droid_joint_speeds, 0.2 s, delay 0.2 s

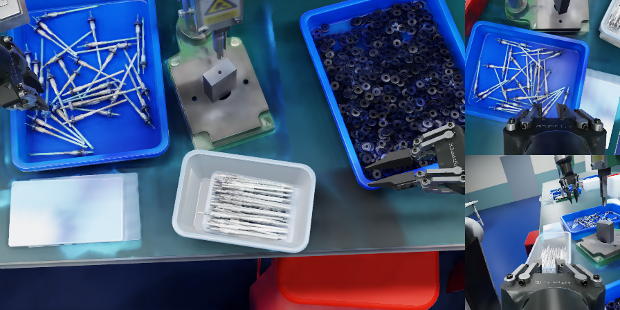R joints -152 -32 66 80 84 30 -69, 373 -196 150, -11 94 -33, 97 3 -24, 22. L joints 123 55 -47 -92 -78 20 34, 493 249 124, 7 -19 -98, -95 -32 0, 25. Camera 125 -11 1015, 30 0 -95, -1 -100 0

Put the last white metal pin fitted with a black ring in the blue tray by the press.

done
